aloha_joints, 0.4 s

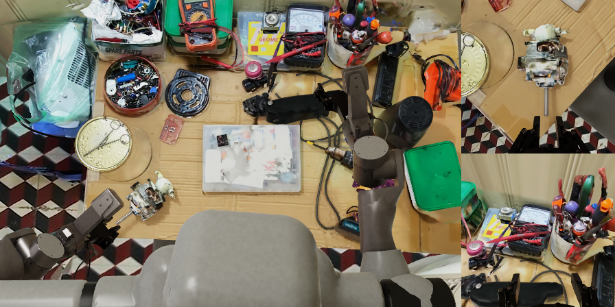R joints -13 11 0 -107 1 36 8, 475 -235 180, 81 12 -57, 16 -99 2, 70. L joints -13 89 86 -119 -41 5 7, 176 283 87, 31 -37 -88, -77 -64 0, 21. Camera 33 11 1409, 23 0 -97, -1 -100 0
[-0.232, 1.548, 1.504, -2.070, -0.721, 0.092, 0.124, 0.30, -0.222, 0.191, -0.006, -1.859, 0.024, 0.636, 0.140, 1.00]

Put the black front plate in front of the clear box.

[-0.344, 1.521, 1.397, -2.150, -0.718, 0.364, 0.000, 0.43, -0.222, 0.191, -0.006, -1.859, 0.024, 0.636, 0.140, 1.00]
